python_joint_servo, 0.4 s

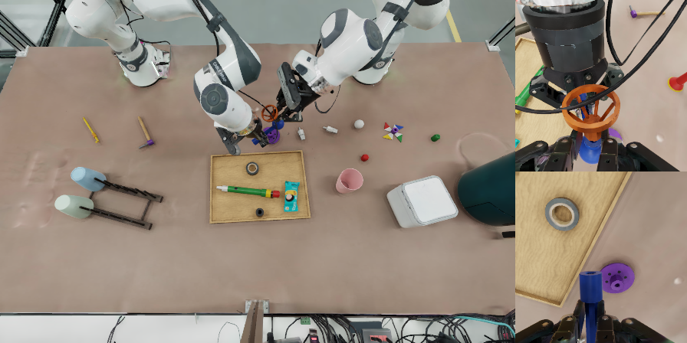R joints 60 29 -15 -98 38 126 84, 405 32 153, -23 33 -92, -85 -52 3, 14. L joints -43 -3 -4 -135 -49 153 65, 381 77 245, 5 -55 -83, -95 -28 13, 21. Camera 829 28 933, -34 -2 -94, 0 100 -2
right.servo_j([1.041, 0.501, -0.265, -1.718, 0.663, 2.199, 1.467])
right.gripper.move(0.014)
left.servo_j([-0.758, -0.049, -0.067, -2.364, -0.859, 2.669, 1.141])
left.gripper.move(0.021)

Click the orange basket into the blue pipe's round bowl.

right.gripper.move(0.000)
left.servo_j([-0.766, -0.033, -0.069, -2.372, -0.929, 2.708, 1.210])
left.gripper.move(0.000)
